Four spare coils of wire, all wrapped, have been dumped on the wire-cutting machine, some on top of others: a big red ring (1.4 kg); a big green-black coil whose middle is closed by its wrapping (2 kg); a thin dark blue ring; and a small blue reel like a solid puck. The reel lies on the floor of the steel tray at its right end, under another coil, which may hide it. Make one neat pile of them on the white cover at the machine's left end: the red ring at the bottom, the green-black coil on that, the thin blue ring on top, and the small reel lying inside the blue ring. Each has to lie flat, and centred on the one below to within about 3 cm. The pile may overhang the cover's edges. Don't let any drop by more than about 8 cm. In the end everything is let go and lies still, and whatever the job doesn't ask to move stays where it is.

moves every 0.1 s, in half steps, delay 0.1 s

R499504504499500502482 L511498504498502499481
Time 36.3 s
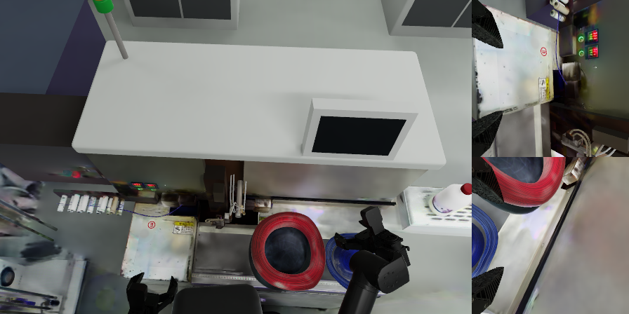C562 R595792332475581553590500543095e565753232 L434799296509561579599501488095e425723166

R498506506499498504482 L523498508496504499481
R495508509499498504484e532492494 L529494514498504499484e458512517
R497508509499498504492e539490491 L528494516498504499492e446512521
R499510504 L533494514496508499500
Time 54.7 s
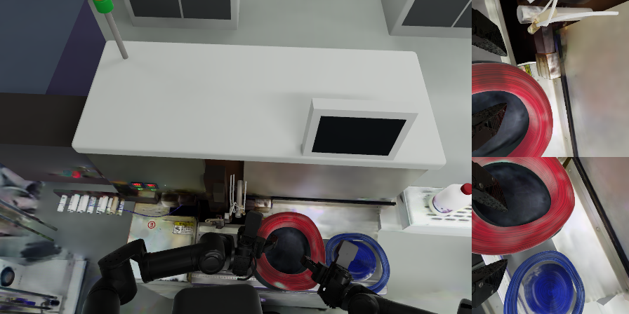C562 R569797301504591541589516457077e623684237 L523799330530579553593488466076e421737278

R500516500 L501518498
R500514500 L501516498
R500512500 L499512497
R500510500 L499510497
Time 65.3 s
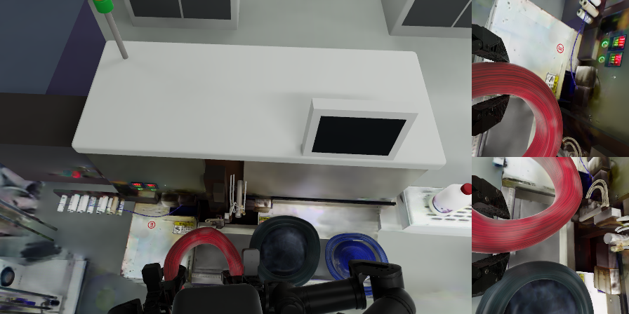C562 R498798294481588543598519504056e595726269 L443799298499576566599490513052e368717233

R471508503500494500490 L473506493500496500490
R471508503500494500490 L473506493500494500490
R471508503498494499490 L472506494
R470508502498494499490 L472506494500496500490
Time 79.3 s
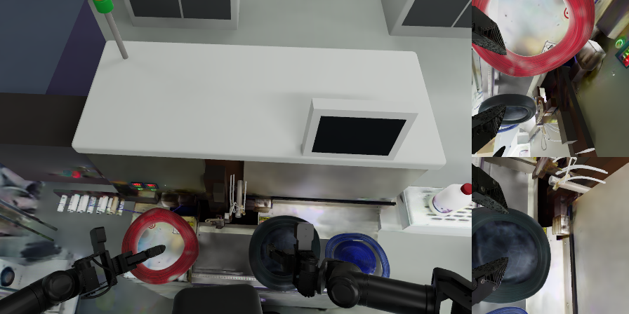C562 R538781313487585551599515500072e620691251 L439782310566562543565425508080e359682232

R530508498 L525502502
R531508496500504500500 L525502500501500496500
R530508498 L525502500
R530508500501504498500 L524504498
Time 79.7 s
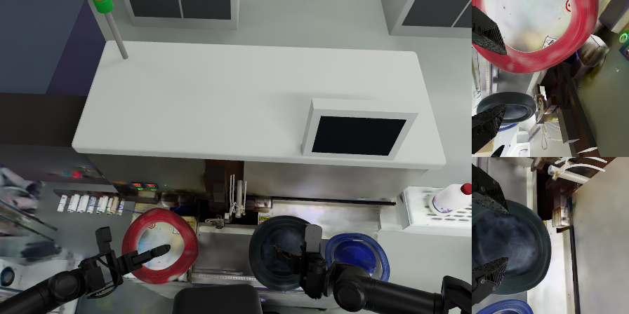C562 R544783313488585552599516498072e622688246 L444783310567561543565424507080e359685233

R532508499 L523504500
R529508497500504500500 L523504500
R529508497 L523502500499502497500
R528508499503504499500 L523502500
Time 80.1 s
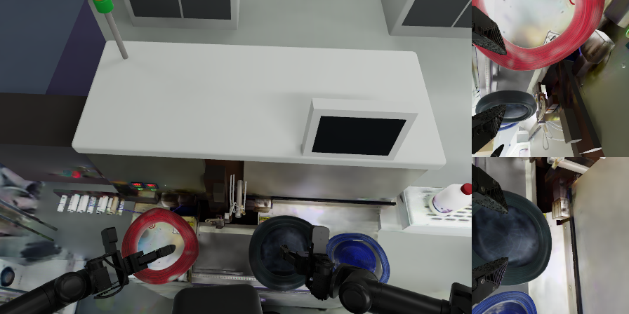C562 R550784312490585552599515495072e622686242 L448784310567560543564424508080e360689234

R530508500 L521502501
R529508495500504500500 L522502504
R530508498 L525502502
R530508498500504500500 L525502500
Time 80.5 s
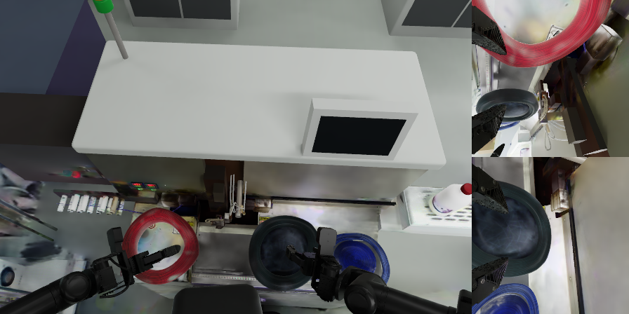C562 R556786312491584553599515493072e623684238 L452786310567561543564424508080e360692235

R530508498 L523502500
R530508498501504498500 L523502500
R528506499 L523502500
R526506499500504500500 L523502500501502498500
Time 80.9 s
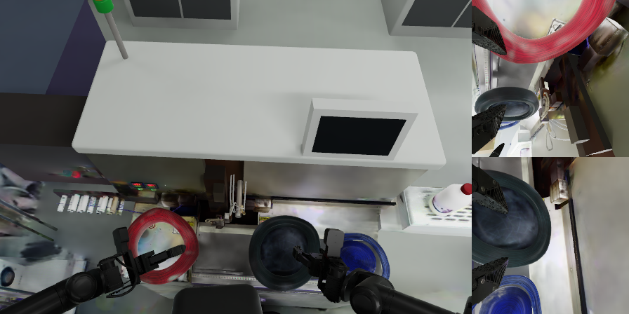C562 R561787312493584553599514491072e623683236 L455786311567561543564424508080e361695235

R530508500 L523504500
R530508498502504501500 L521504501
R531508496 L521504501
R531508496500504500500 L523502502
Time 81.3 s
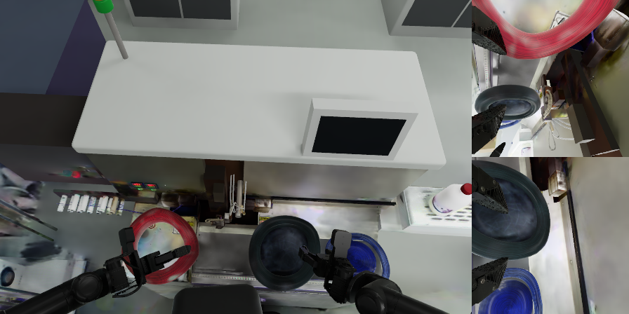C562 R566788312494584554598515489072e623681233 L459787310568560542564423507080e362699236

R532508499 L525502502499502497500
R530508498501504498500 L525502502
R529508497 L518504504
R526508499 L520502503
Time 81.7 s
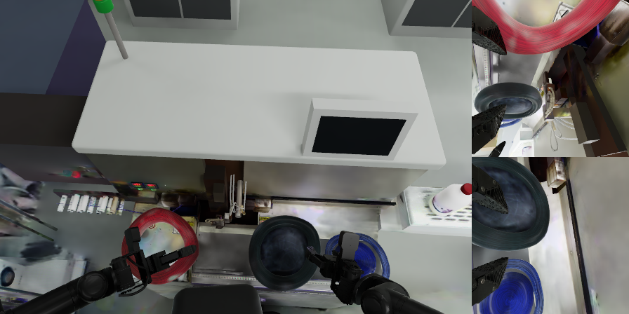C562 R572790312496584554598514486072e623680230 L464788311569560541563423507080e363703237

R529508497500504500500 L520502503
R531508496 L523502502
R529508497502504501500 L523502502
R530508498 L523502502501500498500
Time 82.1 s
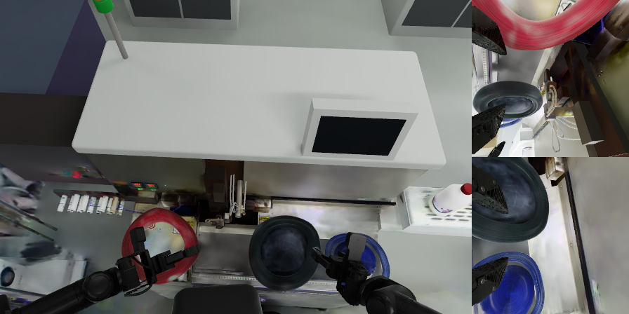C562 R578792311497584555598514484072e623679229 L468789311569560541563423507080e364707238

R529510495 L523502502
R531508496501504498500 L523504502
R527508497 L520504503
R525508496 L520504503501502498500
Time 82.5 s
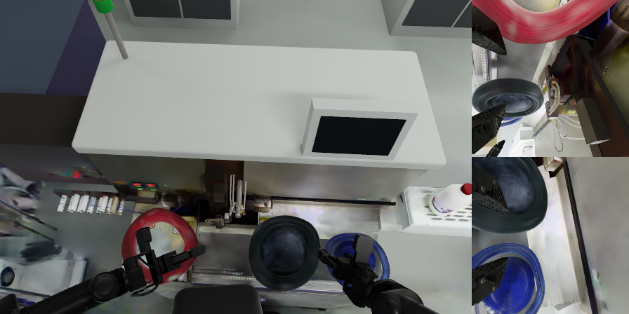C562 R584793311498583555597514482072e623678227 L472790311569559541563422507080e366710239

R529508497500502500500 L520504503
R531510496 L521504501
R529510495500502500500 L521502501
R530510494501504498500 L520502503
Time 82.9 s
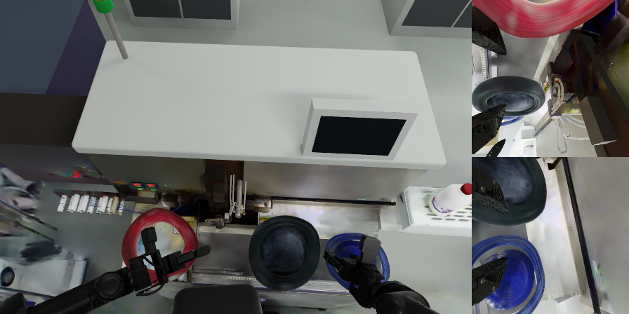C562 R589795310499583555597514481072e623677226 L476791311570559541562422507080e367714240

R529510495 L522502504
R527510495 L522504504
R527508497502502501500 L520502503501500498500
R527508497 L520502503
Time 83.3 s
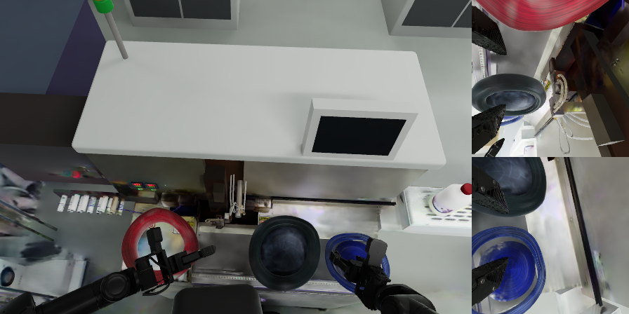C562 R595797309500583556597514479072e623677225 L480792311570559541562422507080e369717241

R527510495 L520504503
R529510495500502500500 L522504504
R529510495 L520504503501502498500
R527510495501502498500 L520502503
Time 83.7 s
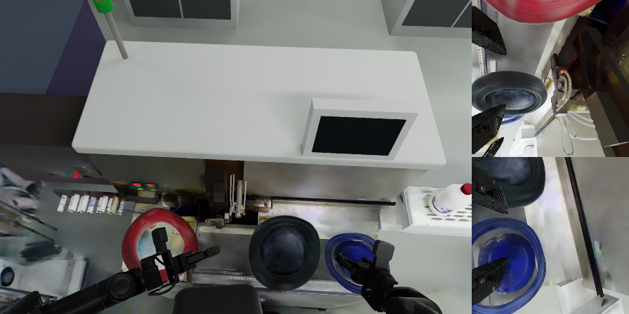C562 R601799309501583556596514478072e623676224 L484793312570558541561421507080e372721242

R529510495 L520504503
R525510494500502500500 L523504502
R525508496 L520502503
R525510494 L520502503
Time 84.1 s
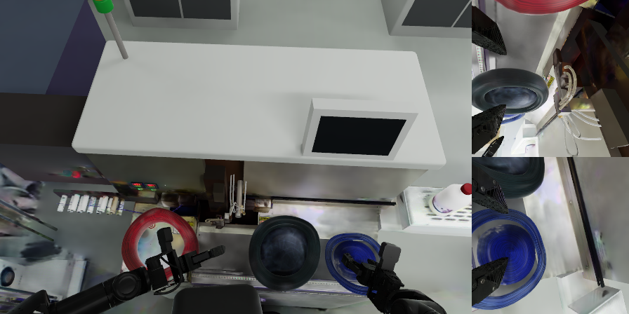C562 R606801308502583556596513476072e623676224 L488794312571558540561421506080e374724243

R527510495500502500500 L520502503
R527510495 L522504504501500498500
R527510497500504500500 L522504504
R527510497 L520504503
